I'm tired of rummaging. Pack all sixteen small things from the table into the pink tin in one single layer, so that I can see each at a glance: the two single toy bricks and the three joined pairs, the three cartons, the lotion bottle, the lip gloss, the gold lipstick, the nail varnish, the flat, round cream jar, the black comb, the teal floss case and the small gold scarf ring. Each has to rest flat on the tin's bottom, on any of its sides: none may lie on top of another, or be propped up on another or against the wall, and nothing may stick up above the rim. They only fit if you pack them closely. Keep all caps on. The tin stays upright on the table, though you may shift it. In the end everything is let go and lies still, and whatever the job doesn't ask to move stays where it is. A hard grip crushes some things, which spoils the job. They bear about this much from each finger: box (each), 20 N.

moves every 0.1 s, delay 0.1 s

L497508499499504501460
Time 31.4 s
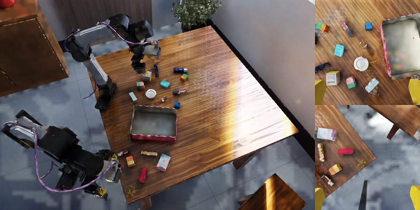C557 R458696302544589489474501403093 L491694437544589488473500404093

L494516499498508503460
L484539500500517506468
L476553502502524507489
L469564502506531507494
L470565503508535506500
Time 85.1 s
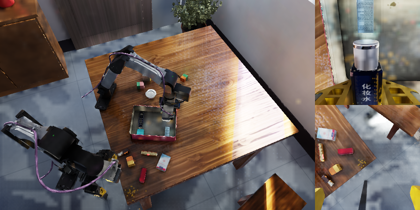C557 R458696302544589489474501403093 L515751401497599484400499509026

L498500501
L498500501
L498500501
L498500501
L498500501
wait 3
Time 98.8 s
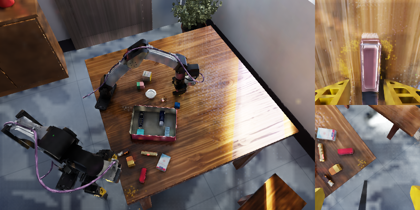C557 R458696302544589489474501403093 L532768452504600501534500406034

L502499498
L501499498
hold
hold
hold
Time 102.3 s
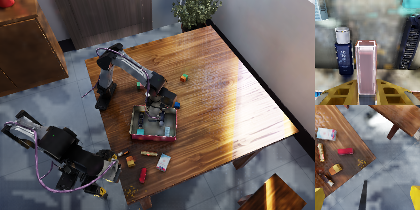C557 R458696302544589489474501403093 L496750403495600503400495506016

L497495497498502496500
L500491499498501496500
L500489500498500496500
L499488500498500497500
L498488500498500497500
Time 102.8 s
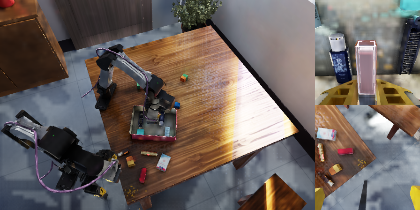C557 R458696302544589489474501403093 L496752402496600503401496509016

L498489500
L497494501
L497499501
L497502501
hold
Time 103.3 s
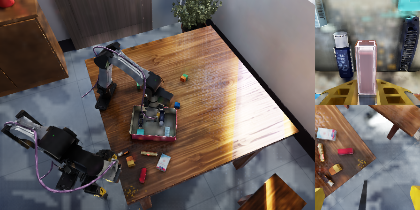C557 R458696302544589489474501403093 L495749402499600501400499509016

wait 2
L502507498497500500500
L505513497494499499500
L506522497492499499500
L507527495489499498500
L508527496490499498500
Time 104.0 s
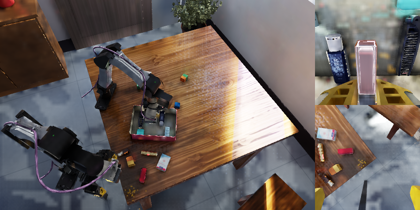C557 R458696302544589489474501403093 L494754403498600500401498510016

L508524498492499499500
L510522497492499498500
L509525498493499499500
L505524500495499501500
L502521500496499502500
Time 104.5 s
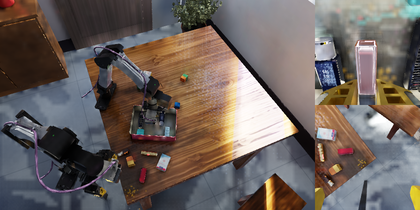C557 R458696302544589489474501403093 L494762404500600496400500509016

L502516498496499503500
L502513498496499503500
L506509497497499503500
L509507497497499502500
L515507497497498502500
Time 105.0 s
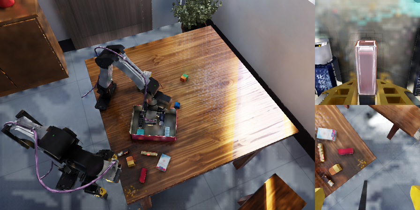C557 R458696302544589489474501403093 L494765404500600495401500510016

L522504496497498502500
L528503496498498502500
L527503497498499503500
L522505499499499504500
L517506501500499505500
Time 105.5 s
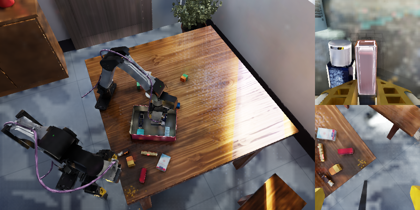C557 R458696302544589489474501403093 L503765403502600494400502509016

L512506502500499506500
L510506502500499506500
L509506503500499505500
L508506503499499505500
L508507502499499505500
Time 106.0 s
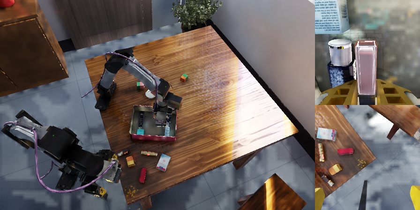C557 R458696302544589489474501403093 L508765402501600494400502510016

L507507502499499505500
L507507501499499505500
L507507501499499504500
L505507502499498504500
L503507503499498504500
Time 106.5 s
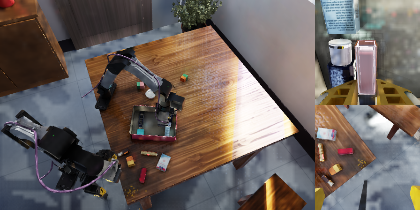C557 R458696302544589489474501403093 L511765402501600494401502510016

L502507503499498505500
L502508503499498505500
L501507502499499505500
L501507502499499505500
L500506501499499504500
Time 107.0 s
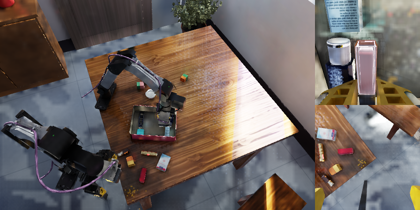C557 R458696302544589489474501403093 L512765402500600494400501510016

L499504500499499503500
L498501500
hold
hold
hold
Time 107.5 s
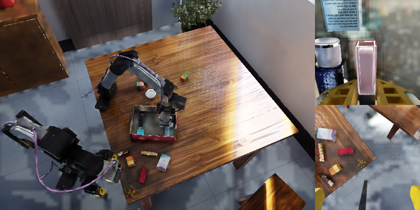C557 R458696302544589489474501403093 L512767403497600493400498509016

hold
L500500500500500500514
L500500499500500500508
hold
hold
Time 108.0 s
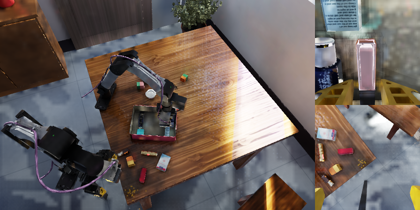C557 R458696302544589489474501403093 L511766403497600493400498509026

hold
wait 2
L497493501501500501500
L494486503501500502500
L492466503502500503500
L491448503502500503500
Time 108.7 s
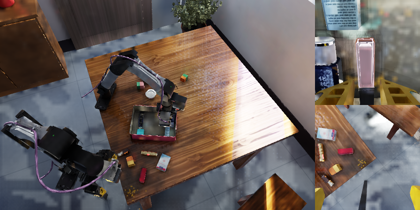C557 R458696302544589489474501403093 L511765403495600494400496509025

L500446508500493500500
L505451514499486497500
L510466530498469497500
L517476543498455496500
L521481551498445495527
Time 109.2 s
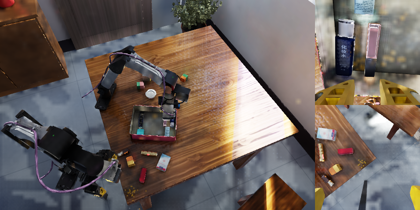C557 R458696302544589489474501403093 L514753408496600493400495493025

L523483554498440495527
L524482553499438493516
L526482552499437492500
L529482552501437491500
L532482554502436490500
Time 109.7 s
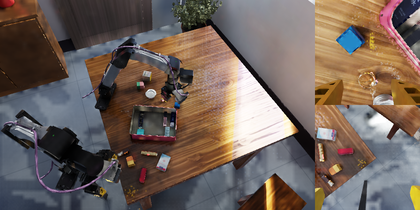C557 R458696302544589489474501403093 L520752431499600492431494428051

L533485556503436491500
L530491558504435493500
L527497559505435496500
L523501560505434498500
L521500560506434499500
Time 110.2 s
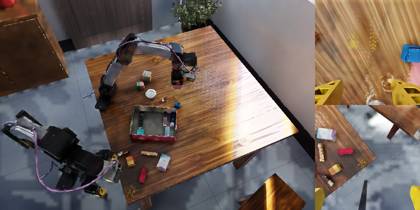C557 R458696302544589489474501403093 L531748451511599496501496400051

L518499560506434500500
L517502557506440500500
L515506553506445500500
L511515542505460500500
L508522533505473500500
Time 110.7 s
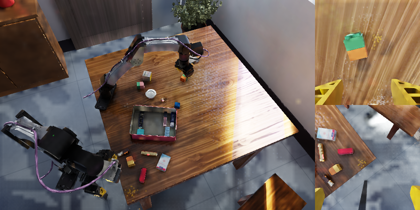C557 R458696302544589489474501403093 L541749471512599506566497425051

L502517520504485501500
L503509514505491500500
L505501511506495498500
L505497510506496497500
L505498510506497498500
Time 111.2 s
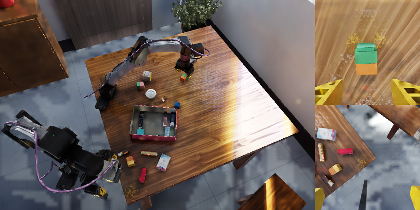C557 R458696302544589489474501403093 L541754475508600506577498436051

L505497510506497498500
L505497509506497498500
L505498507504498498500
L504500504503499498500
L503500502
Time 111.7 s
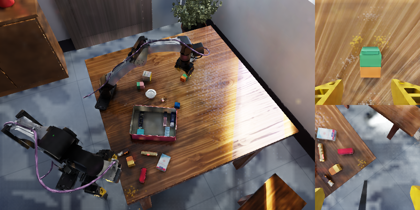C557 R458696302544589489474501403093 L541754477507599511578501438051

L503500501
hold
L499501498
L498501498
L498501498
